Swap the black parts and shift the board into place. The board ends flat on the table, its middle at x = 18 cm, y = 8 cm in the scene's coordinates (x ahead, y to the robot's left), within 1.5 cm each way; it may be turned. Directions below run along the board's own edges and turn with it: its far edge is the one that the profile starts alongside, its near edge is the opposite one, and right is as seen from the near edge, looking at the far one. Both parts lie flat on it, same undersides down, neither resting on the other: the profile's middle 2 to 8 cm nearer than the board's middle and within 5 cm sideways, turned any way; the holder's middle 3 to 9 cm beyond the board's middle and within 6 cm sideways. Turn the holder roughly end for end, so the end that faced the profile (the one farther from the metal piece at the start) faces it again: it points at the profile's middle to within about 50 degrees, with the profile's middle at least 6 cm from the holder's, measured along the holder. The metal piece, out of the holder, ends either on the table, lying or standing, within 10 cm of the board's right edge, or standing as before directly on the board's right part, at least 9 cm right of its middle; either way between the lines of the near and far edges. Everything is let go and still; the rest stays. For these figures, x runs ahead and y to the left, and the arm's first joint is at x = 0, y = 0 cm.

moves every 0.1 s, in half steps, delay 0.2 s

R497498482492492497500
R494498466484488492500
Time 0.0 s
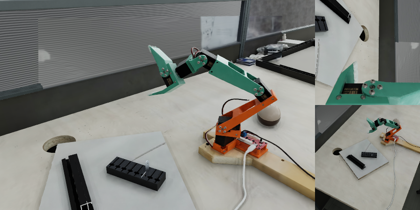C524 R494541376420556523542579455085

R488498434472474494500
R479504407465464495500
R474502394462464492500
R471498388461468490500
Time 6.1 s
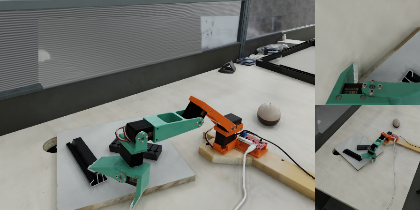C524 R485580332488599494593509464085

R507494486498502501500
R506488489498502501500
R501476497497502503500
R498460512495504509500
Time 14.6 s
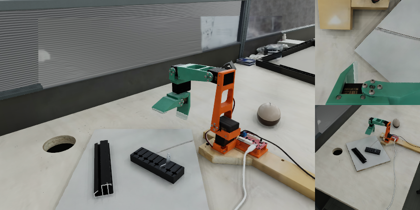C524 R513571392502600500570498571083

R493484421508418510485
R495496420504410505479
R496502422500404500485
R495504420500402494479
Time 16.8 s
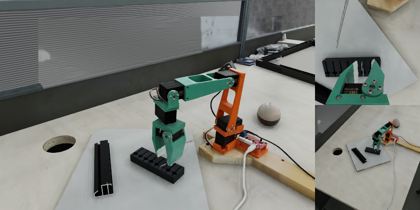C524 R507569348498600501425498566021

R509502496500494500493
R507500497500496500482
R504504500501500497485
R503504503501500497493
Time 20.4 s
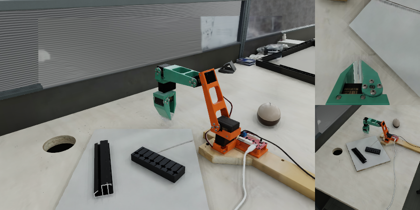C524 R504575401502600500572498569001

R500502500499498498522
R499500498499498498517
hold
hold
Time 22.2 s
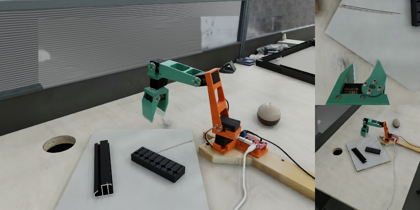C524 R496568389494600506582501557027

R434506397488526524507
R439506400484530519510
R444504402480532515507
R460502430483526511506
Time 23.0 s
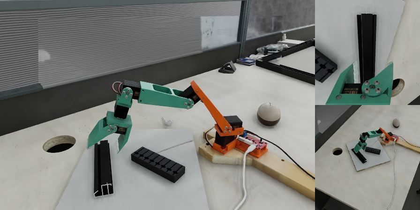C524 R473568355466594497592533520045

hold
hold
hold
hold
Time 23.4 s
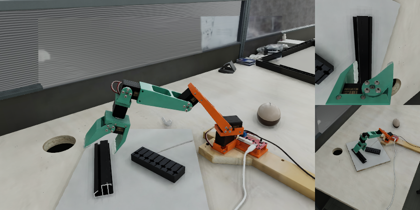C524 R472567354464593497591536520045

hold
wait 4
R502512499501500497500
R502522499500502494500
R503526501498504496500
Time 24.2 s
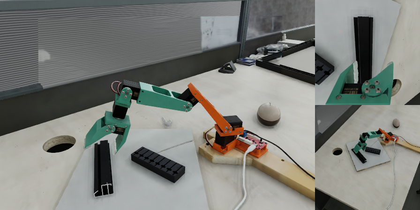C524 R472567354465594497591535521045

R500524500499502503500
R503524501
R500512500
R503512501501500497487
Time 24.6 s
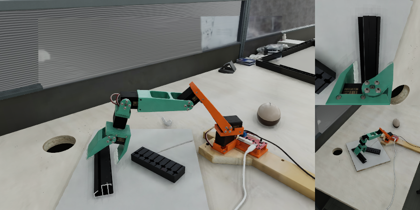C524 R472573354468595497593532520045

R503510501501500493487
R503508501500500496460
R500502500500500500465
R500502500500500500478
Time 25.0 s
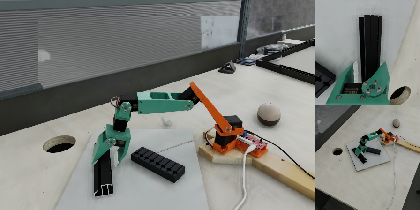C524 R472574354468595497593532520029

R503506501500500496483
R503506501500500496483
R504508500500500496483
R503494501501500497490
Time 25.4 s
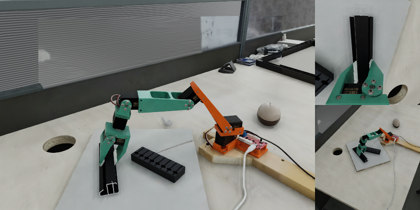C524 R472573354466594497592534520017

R501478502501498502490
R523460514505490496490
R546444527509482490490
R575454536513470484490
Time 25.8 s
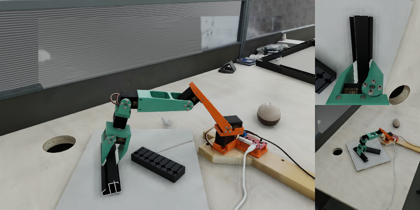C524 R474572354471596497593529522017

R599480541514462475490
R612494541511464469490
R609500539507468469490
R586508531501480476490
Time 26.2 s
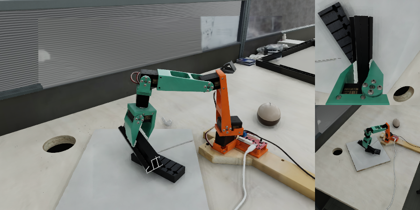C524 R490565361485599501588513547017

R570516523499490481490
R537518515499496492490
R508518508501500502490
R499512503
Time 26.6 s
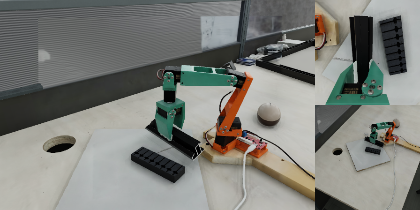C524 R507567367502600502580498559017

R500504500
hold
hold
hold
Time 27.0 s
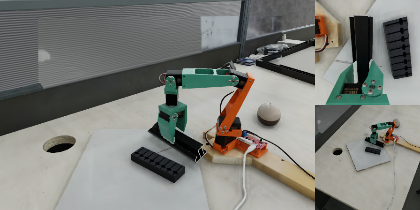C524 R508569367502600501580498560017

hold
hold
hold
hold
R501510502499500498490
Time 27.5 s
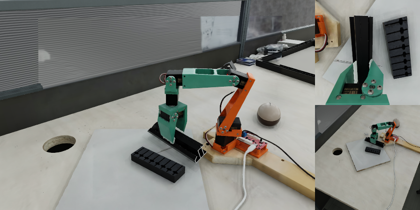C524 R508569367501600502580498560017

R502522504498502496490
R503524503
R503522501
R502512499499498498515
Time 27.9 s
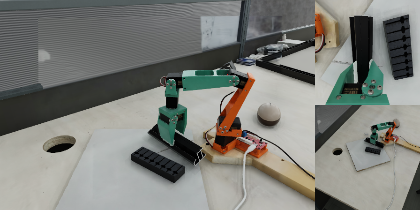C524 R507571367500600502581499559017

R501504497498498496515
R501502497498498496513
hold
hold
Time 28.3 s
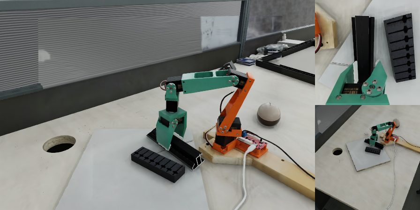C524 R507572367500600502581499559029

hold
hold
R504488500
R507474501499502498500
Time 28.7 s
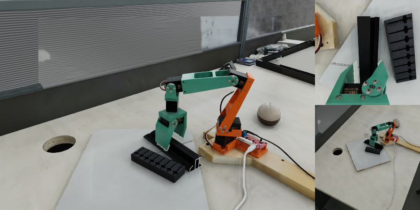C524 R507573367500600502581499559031

R496474495499496498500
R487480490499488498500
R462490475500478500510
R436498461500470500510
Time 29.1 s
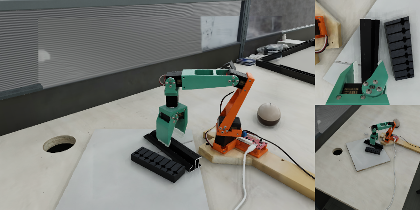C524 R508569367503600501580497560031

R445500466501478502510
R460500476500488506505
R478498488499492509500
R490496496499496507500
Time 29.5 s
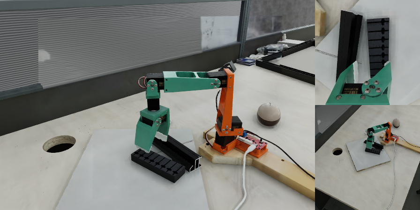C524 R497568360501600502567498574042

R495496498
R497498499
hold
hold
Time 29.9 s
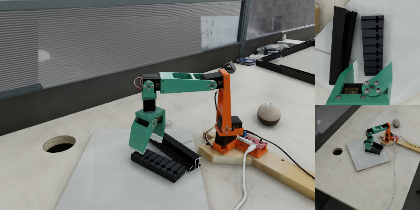C524 R496568360500600502566499575044

R497498499
hold
hold
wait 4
R501508497501500497500
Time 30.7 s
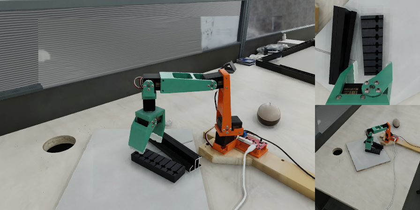C524 R495568360499600502566499575044

R502518499501502493500
R503534501501502493500
R504542500
R506534500
R506524500
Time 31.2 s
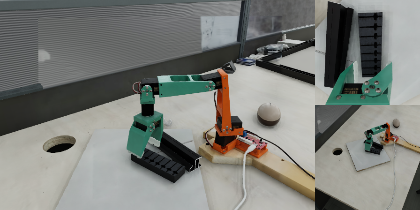C524 R494572359498600502566500575044

R503512497501498497488
R503504497500496494488
R501502497500498496460
R502504499501500497464
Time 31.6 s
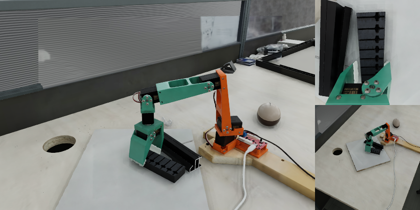C524 R495575359500600502566499576038

R502502499501500497465
R504502498501500497465
R504502498
R503488501500500500490
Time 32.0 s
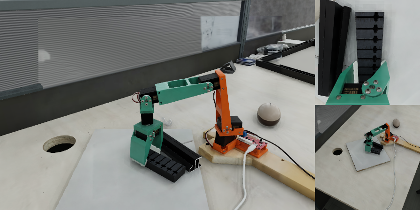C524 R494575359500600502565499576036

R502472499
R502468499
R500470500
R497484499500500504490
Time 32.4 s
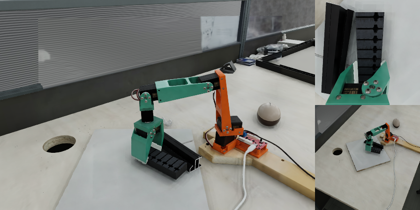C524 R495573359503600502565497576036

R494498500500498504490
R497502499
hold
hold
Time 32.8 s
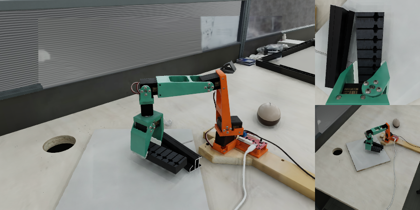C524 R495570359502600502565497576036

hold
R500492500501514502490
R500482500500528504490
R494490502500556504490
R493500503500580500490
R488502503500590500490
R488500503499594503490
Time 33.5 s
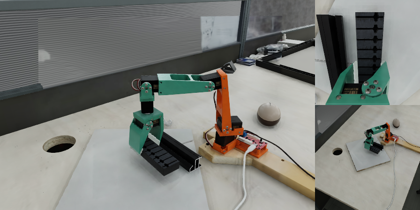C524 R494569359499600502586500551036

R488500503500594504490
R488500503498592505490
R486500503498594505490
R486500503498594505490
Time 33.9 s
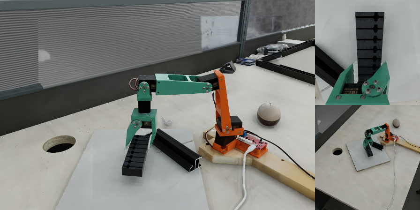C524 R491568360497600501598503481036

R486502503495594504490
R487506501495594504490
R490522502498580496490
R492534501500564489490
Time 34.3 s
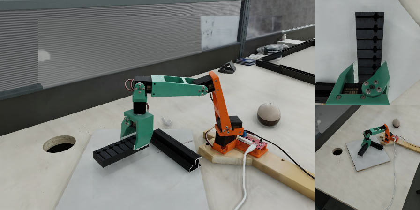C524 R488569361494600501560504420036

R494528500501538491490
R492520501501514497490
R496510500500504500514
R496502500499500503508
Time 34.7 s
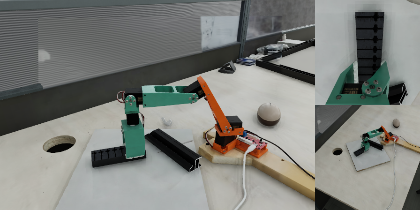C524 R487575361501600502525501403036

R498500501501500502506
hold
hold
hold
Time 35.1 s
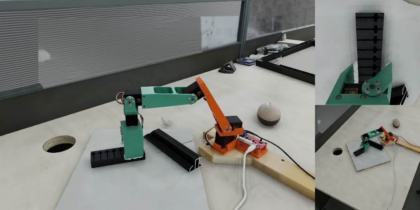C524 R486575361501600502524502403043

R504488500501502502500
R509474501500502504500
R520442502499502518500
R535418505497504529500
R539432506496504528500
R539458506499502518500
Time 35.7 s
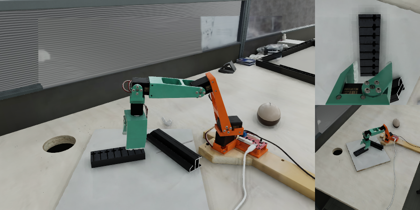C524 R488566361488599500523503403043

R518480501500500511500
R500494500500498506500
hold
hold
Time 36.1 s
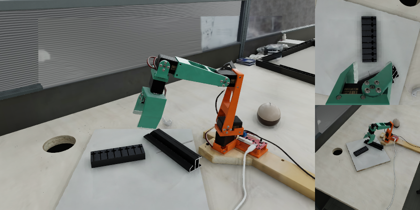C524 R493557361473596499523505403043

hold
hold
hold
hold
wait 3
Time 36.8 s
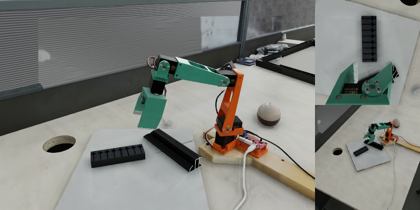C524 R493557361474596499523505403043

hold
hold
hold
hold
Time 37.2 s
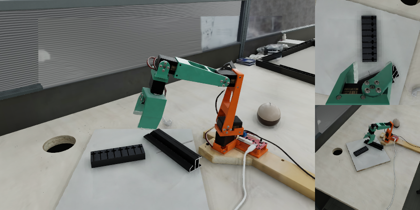C524 R493557361474596499523505403043

hold
hold
hold
hold
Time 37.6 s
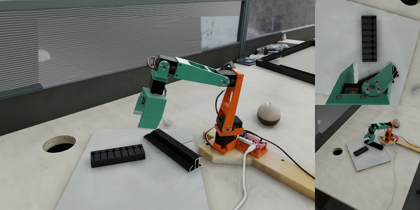C524 R493557361474596499523505403043

done
